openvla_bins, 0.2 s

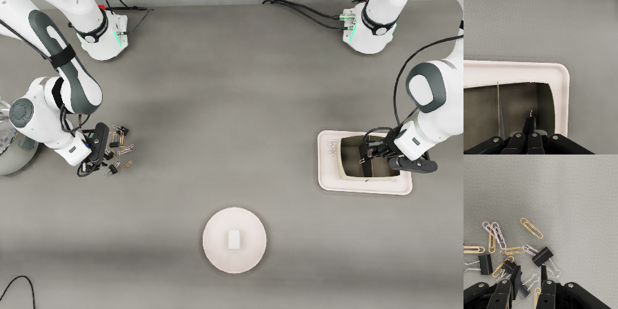R -436 19 1046, 17 34 93, -6 94 -33, 28. L 416 7 935, -29 35 89, -96 -12 -26, 2. Camera 1035, -4 -34 -94

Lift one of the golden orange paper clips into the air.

108 131 131 128 122 131 80 145 130 127 128 135 126 0
